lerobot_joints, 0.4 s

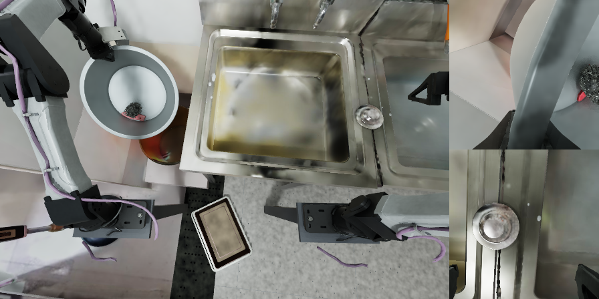R joints -39 95 76 -57 -12 -37, 295 -506 303, 31 1 -95, 0 -100 -1, 89. L joints 12 153 135 -62 0 72, 536 425 156, 17 4 -99, -85 -49 -16, 14. Camera 38 -4 712, 27 1 -96, 2 -100 -1
{"right_j1.pos": -39.4, "right_j2.pos": 95.5, "right_j3.pos": 76.2, "right_j4.pos": -57.0, "right_j5.pos": -11.6, "right_j6.pos": -37.5, "right_grip.pos": 100, "left_j1.pos": 11.9, "left_j2.pos": 153.1, "left_j3.pos": 134.7, "left_j4.pos": -61.8, "left_j5.pos": -0.3, "left_j6.pos": 72.2, "left_grip.pos": 15}

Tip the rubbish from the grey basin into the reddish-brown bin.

{"right_j1.pos": -39.4, "right_j2.pos": 95.5, "right_j3.pos": 76.2, "right_j4.pos": -57.0, "right_j5.pos": -11.6, "right_j6.pos": -37.5, "right_grip.pos": 100, "left_j1.pos": 9.0, "left_j2.pos": 157.8, "left_j3.pos": 134.7, "left_j4.pos": -51.8, "left_j5.pos": -5.4, "left_j6.pos": 75.9, "left_grip.pos": 0}
